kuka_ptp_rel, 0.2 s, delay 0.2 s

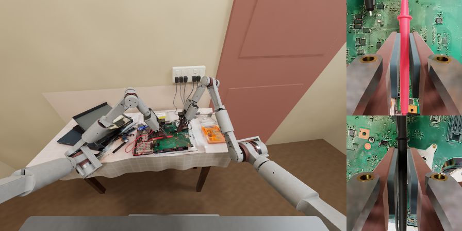R joints 160 -101 -95 -50 28 120 -79, 615 -36 52, -12 37 -92, 96 28 -1, 7. L joints -135 -87 140 -104 -48 103 10, 561 51 54, 8 -39 -92, -99 -17 -1, 7. Torso joints 355. Base. Head 0 39. Camera 110 0 579, 77 0 -64, 0 -100 0

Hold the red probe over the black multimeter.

R: PTP_REL {A1 -0.29, A2 0.02, A3 -0.08, A4 -0.01, A5 -0.03, A6 -0.17, A7 -0.08}
R: GRIP(0.0)
L: PTP_REL {A1 0.38, A2 0.03, A3 0.25, A4 -0.09, A5 0.34, A6 -0.29, A7 -0.02}
L: GRIP(0.0)
